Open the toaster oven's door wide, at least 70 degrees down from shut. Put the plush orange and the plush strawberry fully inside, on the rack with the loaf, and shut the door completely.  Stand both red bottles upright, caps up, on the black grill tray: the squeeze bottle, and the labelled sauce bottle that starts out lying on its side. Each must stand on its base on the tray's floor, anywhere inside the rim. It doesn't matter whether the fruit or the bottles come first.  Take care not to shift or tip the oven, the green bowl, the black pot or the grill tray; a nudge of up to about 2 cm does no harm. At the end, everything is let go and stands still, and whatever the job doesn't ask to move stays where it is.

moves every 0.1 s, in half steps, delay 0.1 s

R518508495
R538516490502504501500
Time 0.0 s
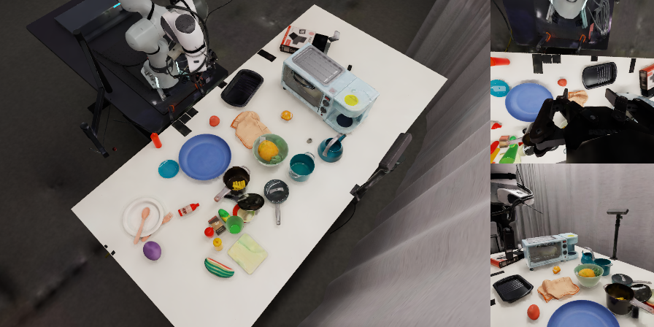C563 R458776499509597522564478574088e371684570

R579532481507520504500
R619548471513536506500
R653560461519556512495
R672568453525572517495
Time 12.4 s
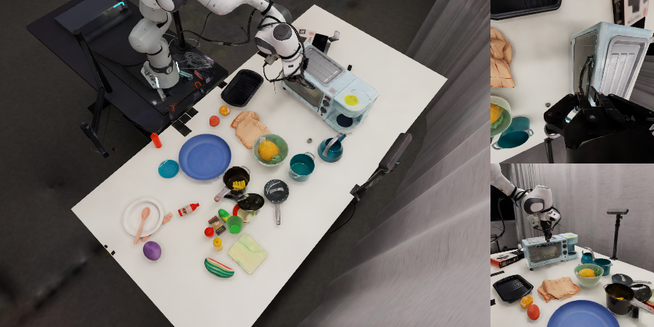C563 R564791510533592520567462564023e436695538

hold
R496496498
R496496500
R496496500
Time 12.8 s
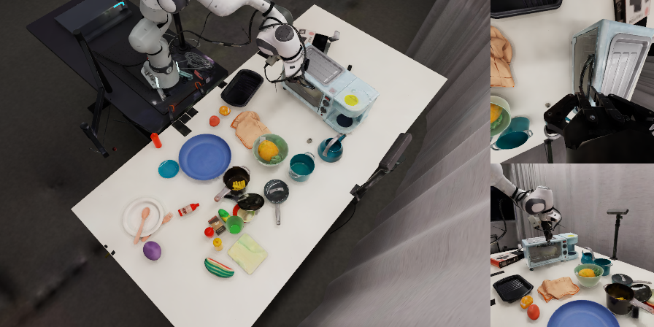C563 R565792509532593520568463564023e437696538

R496498500
R496498500
R496498500
R495498502
R496498503
R496512507
R496528512
R496542512
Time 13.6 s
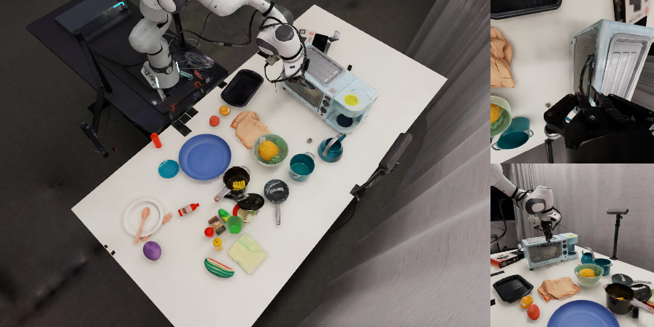C563 R565792509532593520568463563023e437696538

R499552511
R505552504
R506550501
R509542500498502495500
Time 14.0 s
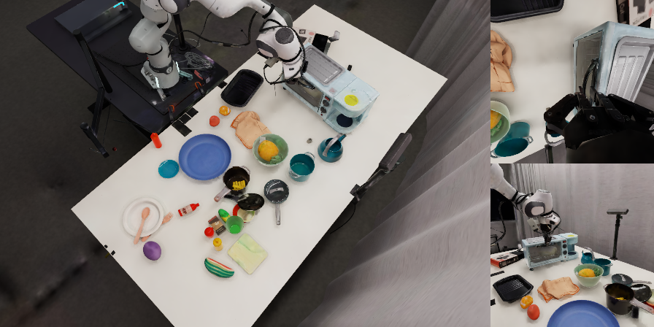C563 R564797511530593520569464563023e438697538

R509534500498502495500
R509524500499500493500
R506516501499500493500
R506510501499500493500
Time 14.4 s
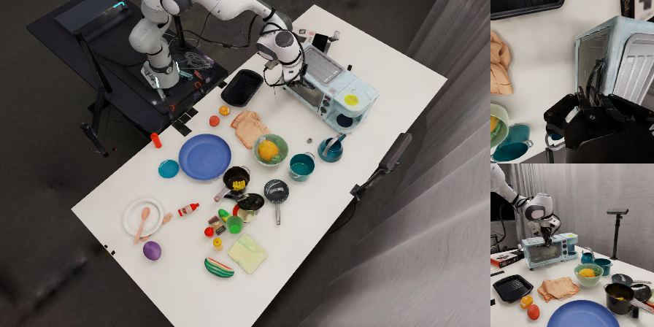C563 R564801511530593520569465563023e440698537

R506508501499500493500
R506508501501500494500
R505508503
R505508504
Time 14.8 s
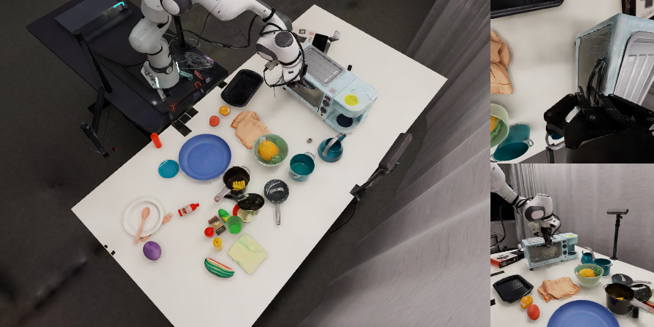C563 R564802511531593519569464563023e440698537

R505506504
R504504502
hold
hold
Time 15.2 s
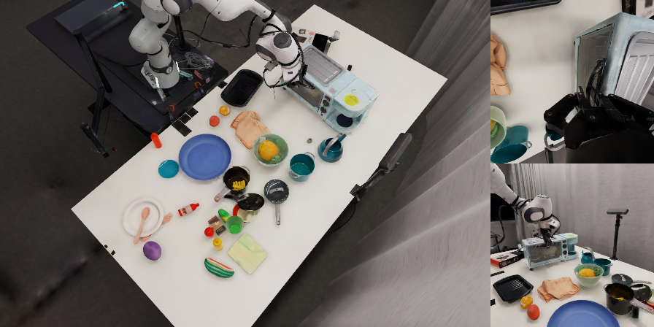C563 R565803511533593519568463563023e440699537

hold
hold
R493502492503500495500
R485506486504500491500
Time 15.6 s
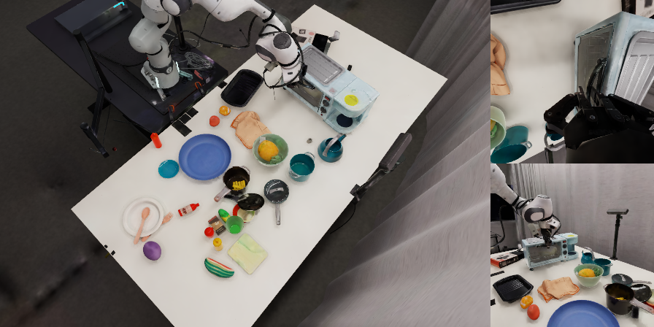C563 R565803511533592520568462563023e440699537

R470516474510502485500
R457522465512502479500
R447528458515504474500
R437532456516504472500
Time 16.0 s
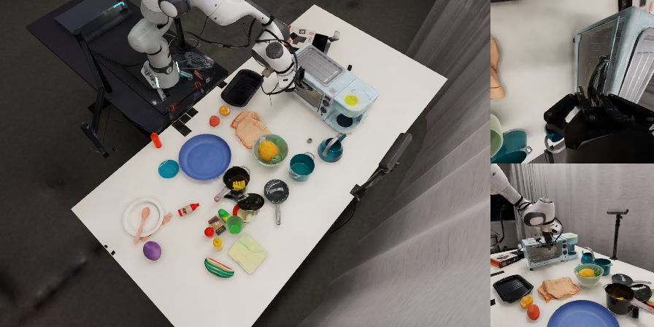C563 R564805508540588524565454560023e439698534

R439534461517504470500
R443536467518504469500
R452536474519504469500
R460540478520504468500
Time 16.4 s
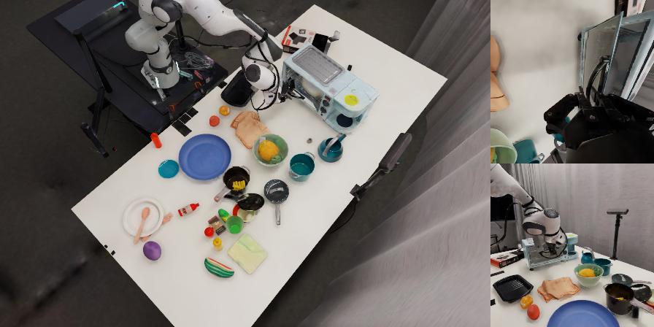C563 R555812500556576532557436552023e434699526

R469546482522502469500
R473550487523502467500
R479552488520500472500
R481554488516500477500
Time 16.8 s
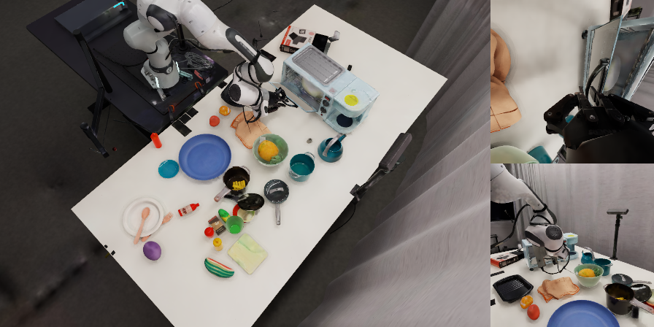C563 R549820495568563536548424543023e431701518

R488550492512498484500
R495544497511496487500
R495526496507496490500
R496508489506496492500
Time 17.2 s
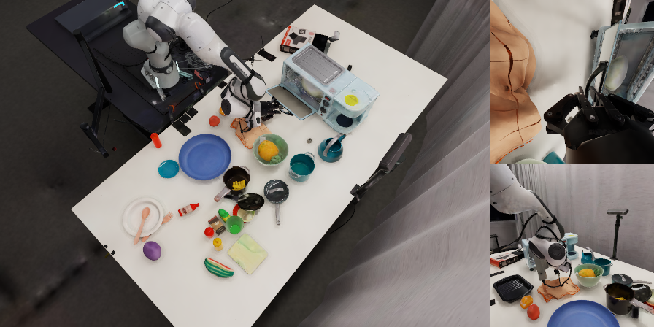C563 R544829493573557538544419539023e431706511

R494494481505496494500
R488484474504496493500
R485480472503496495500
R481480475503496495500
